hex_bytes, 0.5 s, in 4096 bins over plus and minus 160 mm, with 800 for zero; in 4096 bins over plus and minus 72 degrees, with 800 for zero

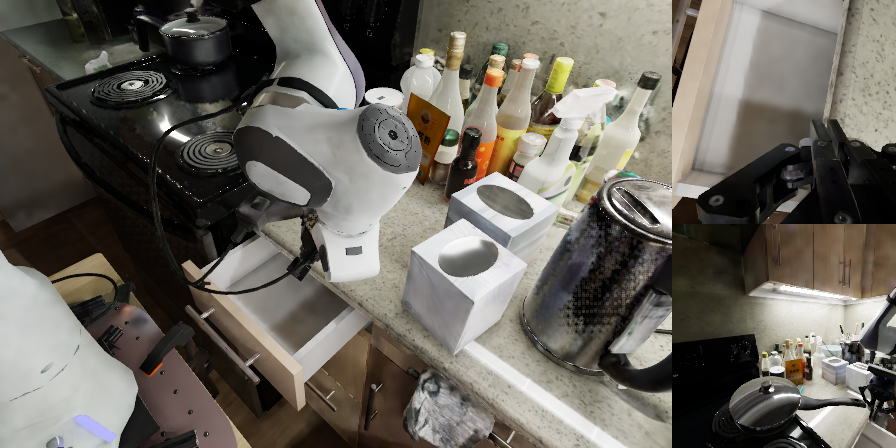R -48 490 444, -29 88 37, 51 -18 84, 7. Camera 534, 0 68 73, 100 0 0

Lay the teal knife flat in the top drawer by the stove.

73FBDB7E889A76F28BC4E
